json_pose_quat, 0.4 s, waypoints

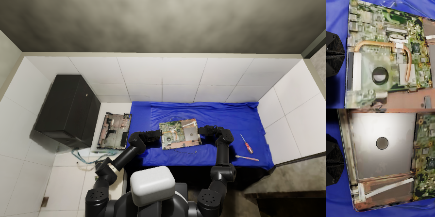R 571 -357 13, 34 31 -89, 93 3 37, 0. L 512 -3 12, 28 -47 -84, -96 -20 -20, 0. Camera 80 -48 1343, 47 1 -88, 2 -100 0
{"right": {"position": [0.571, -0.357, 0.013], "rotation": [0.022, 0.655, 0.717, 0.236], "gripper": 0.000}, "left": {"position": [0.512, -0.003, 0.012], "rotation": [0.090, 0.726, -0.627, 0.268], "gripper": 0.000}}

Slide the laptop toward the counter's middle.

{"right": {"position": [0.571, -0.339, 0.015], "rotation": [0.015, 0.646, 0.723, 0.245]}, "left": {"position": [0.511, -0.021, 0.021], "rotation": [0.098, 0.717, -0.633, 0.276]}}
